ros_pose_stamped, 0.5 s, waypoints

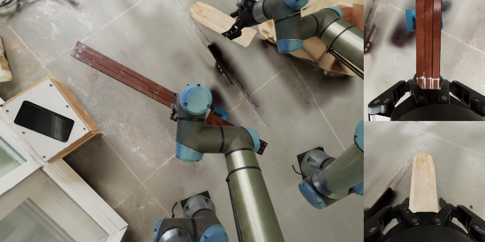R 762 -62 13, 22 26 -94, 76 -65 -1, 87. L 495 262 68, 0 0 -100, -71 71 0, 60. Camera 501 367 796, -10 -13 -99, -30 -94 16
right_pose: {position: {x: 0.7616, y: -0.0620, z: 0.0133}, orientation: {x: -0.895, y: -0.411, z: -0.156, w: 0.075}}
right_gripper: {position: 0.0875}
left_pose: {position: {x: 0.4948, y: 0.2621, z: 0.0680}, orientation: {x: 0.382, y: -0.924, z: -0.002, w: 0.002}}
left_gripper: {position: 0.0602}

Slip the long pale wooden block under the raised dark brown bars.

right_pose: {position: {x: 0.7613, y: -0.0617, z: 0.0128}, orientation: {x: -0.895, y: -0.411, z: -0.155, w: 0.076}}
right_gripper: {position: 0.0453}
left_pose: {position: {x: 0.4947, y: 0.2621, z: 0.0680}, orientation: {x: 0.382, y: -0.924, z: -0.002, w: 0.002}}
left_gripper: {position: 0.0206}
